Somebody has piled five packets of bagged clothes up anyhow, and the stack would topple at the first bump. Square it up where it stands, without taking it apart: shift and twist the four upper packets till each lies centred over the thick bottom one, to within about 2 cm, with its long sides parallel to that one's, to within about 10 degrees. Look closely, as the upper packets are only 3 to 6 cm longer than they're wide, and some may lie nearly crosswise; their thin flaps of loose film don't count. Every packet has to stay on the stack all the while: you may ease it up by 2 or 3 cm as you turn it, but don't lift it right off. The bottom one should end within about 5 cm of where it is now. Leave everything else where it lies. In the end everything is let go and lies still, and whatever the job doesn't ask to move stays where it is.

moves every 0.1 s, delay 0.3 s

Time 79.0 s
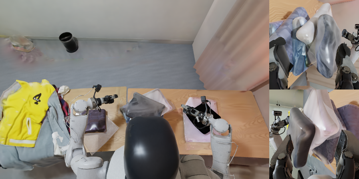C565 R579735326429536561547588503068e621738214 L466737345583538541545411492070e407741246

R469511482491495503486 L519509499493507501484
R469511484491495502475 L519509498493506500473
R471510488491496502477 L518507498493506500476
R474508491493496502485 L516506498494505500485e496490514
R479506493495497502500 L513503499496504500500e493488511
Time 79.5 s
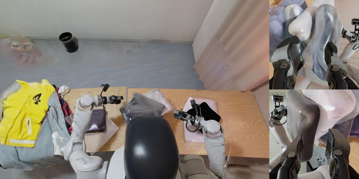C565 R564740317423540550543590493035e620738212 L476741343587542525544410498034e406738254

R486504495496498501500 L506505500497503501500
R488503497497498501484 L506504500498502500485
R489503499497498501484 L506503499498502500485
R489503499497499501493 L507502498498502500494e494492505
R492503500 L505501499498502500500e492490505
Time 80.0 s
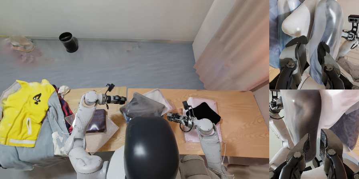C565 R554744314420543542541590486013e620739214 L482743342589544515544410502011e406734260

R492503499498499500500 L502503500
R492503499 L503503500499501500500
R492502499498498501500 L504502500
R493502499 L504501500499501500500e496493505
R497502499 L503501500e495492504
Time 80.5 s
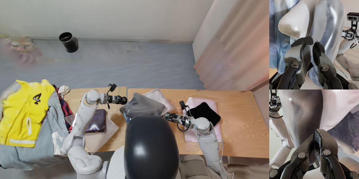C565 R550745314419543539540590483000e620739216 L485744341589544510544410504000e405732262

L499502501
hold
hold
hold
hold
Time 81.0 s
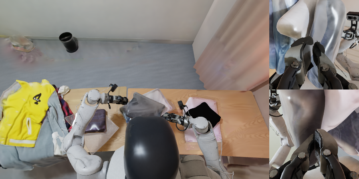C565 R548745314418543538539590482000e621740218 L486745341589544509544410505000e404731263

hold
R494501502 L505501498
R489501504 L511502495
R488499503 L512502492499501499500
R490498501 L511501492
R493495499500499501500 L509497493499502499500
R494493498500498502500 L508495493499503498500e497495502
R496490501501498502500 L507492493500502498500e495495500
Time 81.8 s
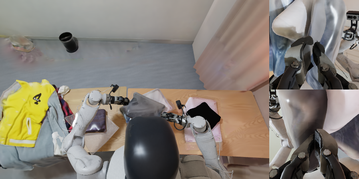C565 R545746315418544537540590482000e620740220 L489745340589544509544410504000e404731262

R498488504501497502500 L506490492500500499500
R501491512500497501500 L507492488500497499500
R504495520500496501500 L508495485499496498500
R504496523500496501500 L509498482499495498500
R503496523500496502500 L510497483500495499500
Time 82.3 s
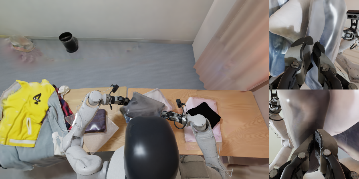C565 R545744317418543537539590482000e621740224 L490743339589544511544410506000e402730261

R502496523501496502500 L510497482500495499500
R501497523501496501500 L512497482499495498500
R500497523500496501500 L513497482499495498500
R499497523500496501500 L514497483500495498500
R497498522500495501500 L515496483500495498500
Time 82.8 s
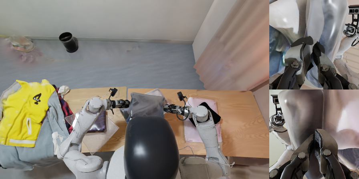C565 R550744330416543534540590483000e623739236 L491742335587544523543410511000e400732252

R496498522500495501500 L516497482499495498500
R495497522500496502500 L518496483500495498500
R494497522500496502500 L519495484500495498500
R492497521500495502500 L520495485500495497500
R490497519500495502500e493491526 L520495486501495497500
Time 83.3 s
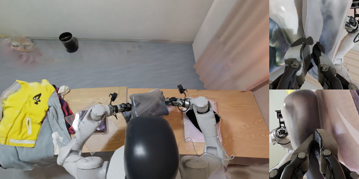C565 R553744343415544530541590484000e622737250 L494742330582545535541411517000e400736244

R490497509500496502500e498492517 L515496489500497498500
R490499504499496502500 L514497490500499498500
R489501504499495502500 L514498492500498498500e502502497
R489500502499496502500 L512498493e499499499
R491502498500497501500 L507501494
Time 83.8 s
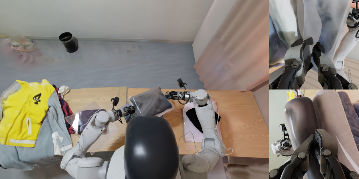C565 R554744354415543529541590486000e620734260 L499742326578544544539410521000e404741238

R493504496e503496500 L503503497
R493505496500498501500e504495500 L502504498
R496503497 L501502497500501500500
R499501498499499500500 L499500496
R501501500 L498500496e492493499
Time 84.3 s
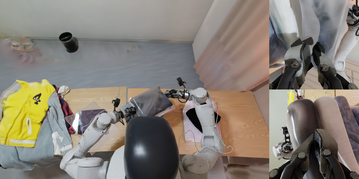C565 R554746357414543529541590487000e619732263 L501744324577544546538410522000e403740237

R503501502500500499500 L497501497e490492499
R503500502 L496502499
hold
hold
hold
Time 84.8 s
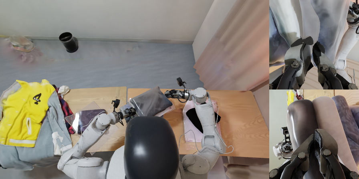C565 R554747357414543528541590486000e620731264 L500744323578544545538410522000e401738237

hold
R505505503500498500500 L496507497
R509511506 L492514494
R509516507499497500500 L492521493
R506516504500496500500 L494522495
R504514503500496500500 L496520495
R503512502499497501500e500493507 L497517495
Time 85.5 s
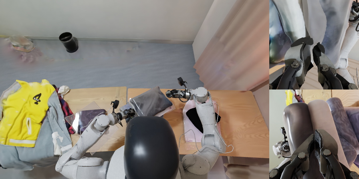C565 R557749358414544526542590488000e620731265 L498747322578543545537410521000e399737234

R501508502e503492505 L498512497
R502508501500499499500 L500510498
R500506499 L502509499
R499507498500498500500 L503509499
R499507498 L503509500
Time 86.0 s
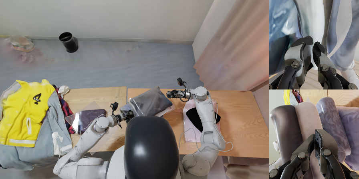C565 R559755359412543522542590490000e619729268 L497754321578543545538410521000e398736231

R498508498499498500500 L503508500
R497506499e502494503 L502507500
R497503499e503493503 L501504500
L501502501
hold
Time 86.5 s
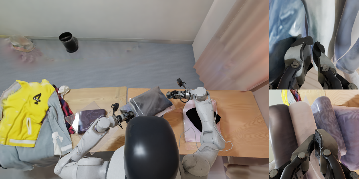C565 R559758359412543519542590491000e618729269 L497758321578544545538410522000e399737230

hold
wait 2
R495501497 L505502503
R490503494 L510503506
R488503491499499501500 L511500505
R490501491499498501500 L509497504
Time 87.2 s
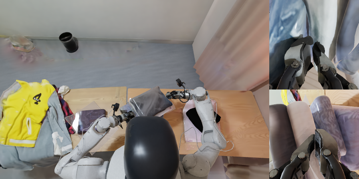C565 R559759359412544519543590491000e619727269 L498759321578544545538410522000e399737231

R491497492499498502500 L506493502501501499500
R488494490499496503500 L506490500501501497500
R488489487500496503500e506494498 L504486500501503497500
R489486484500496503500e509492496 L502483501501505497500
R490490475500495502500 L498485504502510498500
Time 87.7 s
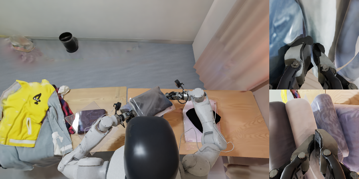C565 R556760357412544519543590490000e620728267 L501759323578544545538410522000e401739234

R490495467499494502500 L494490506502513498500
R490497462499494502500 L492491508502514498500
R490496462499495502500 L494492508502514498500
R490495462499495502500 L496492508501514498500
R490495463500495502500 L498493508501514498500
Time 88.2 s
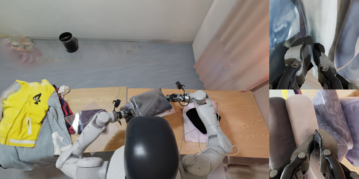C565 R556756350412543518542590491000e626725262 L498757324583544534540410517000e399736239

R489495463500495502500 L499493509501514498500
R489496463500496502500 L500492509501514498500
R489496463500496502500 L502492509501514497500
R488496463500496502500 L504493508501515497500
R487495464500496503500 L506494508501515498500
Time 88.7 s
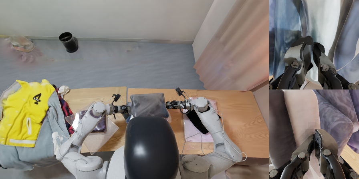C565 R555755335411543515542590493000e633720251 L493757329589544513544410508000e399732251

R487495466500496503500 L507493507501514498500
R489495477500497502500 L509493504501509497500
R490497482 L510495502500507497500
R490496484501498502500 L509498499500508498500
R491496487501498502500 L509497498500507498500e503491514
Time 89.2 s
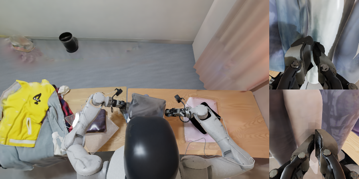C565 R552756320411543512542590494000e638712242 L491757334590544495544410498000e405730265

R494499494 L507500498500503499500e498490508
R495501498500499502500 L504503498
R496503499 L503504497
R499501498500500501500 L501502498500501500500
R502499499 L499500499
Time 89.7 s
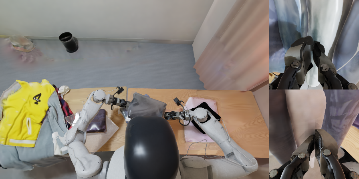C565 R551757316411543511543590495000e639708240 L492758336589543489543410496000e406727270

R504499499500500500500 L497500500e494491503
R506501499 L495500501500500501500e493489503
R505501499 L495501501
R503501500 L497500500
hold
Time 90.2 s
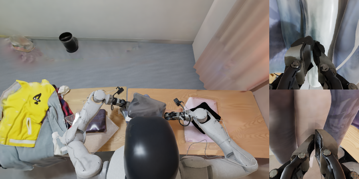C565 R552758315410543511542590495000e639708240 L491759336589543489543410495000e406726270

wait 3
R507506498 L495507500
R513511496 L492514501
R514519496 L493520499
R510521497 L497521497
R506519498 L500518496
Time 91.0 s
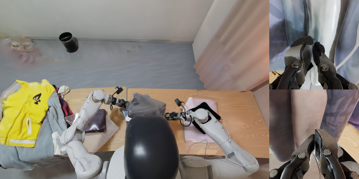C565 R554759315410542511542591495000e640708240 L489760337589544490544410495000e405724271

R504515498499500499500 L500514497e499498501
R502510498 L500509498e497495502
R498507499 L500508499
R496507500 L501506499
R496507501 L503506499
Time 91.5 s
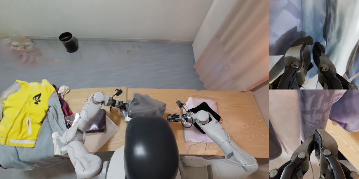C565 R558767314411544511543590495000e639709239 L488768336589544489544410495000e405726270

R496507501 L504507498
R495507501 L504507498
R496507501 L503507498
R497504501 L502504498
R499501500 L502502498e498497501
